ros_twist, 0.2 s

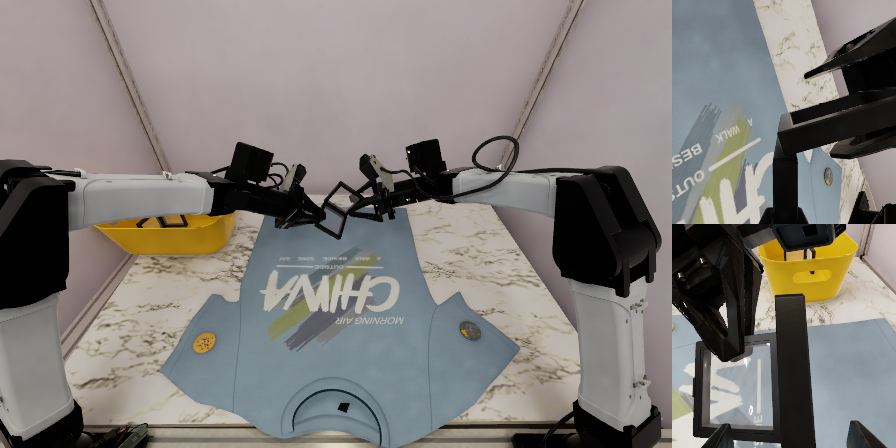R 442 -50 183, 7 94 -32, 100 -8 -4, 56. L 409 33 175, 25 -84 -47, -33 -54 78, 9. Camera -85 -1 561, 77 -1 -64, 0 -100 1

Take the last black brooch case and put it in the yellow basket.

right_twist: {linear: {x: -0.042, y: -0.165, z: 0.021}, angular: {x: -0.02, y: 0.07, z: 0.01}}
right_gripper: {position: 0.094}
left_twist: {linear: {x: -0.002, y: 0.025, z: 0.010}, angular: {x: 0.00, y: 0.00, z: 0.00}}
left_gripper: {position: 0.004}
